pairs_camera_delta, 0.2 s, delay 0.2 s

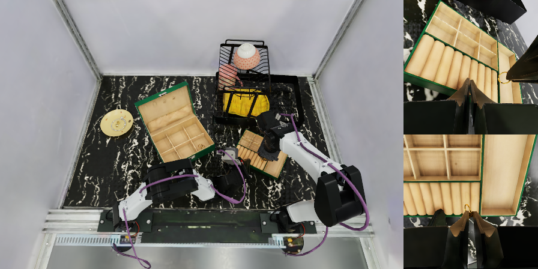R 257 92 959, 17 22 96, 88 41 -25, 7. L 194 109 990, 47 -68 57, 76 -3 -65, 0. Camera 951, -1 -50 -86

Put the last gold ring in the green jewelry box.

R: position x=-1 y=-3 z=-5 rotation rx=-0.1 ry=+0.5 rz=+0.3 grip=-7 | L: position x=-1 y=+2 z=+4 rotation rx=-0.3 ry=-0.8 rz=+0.6
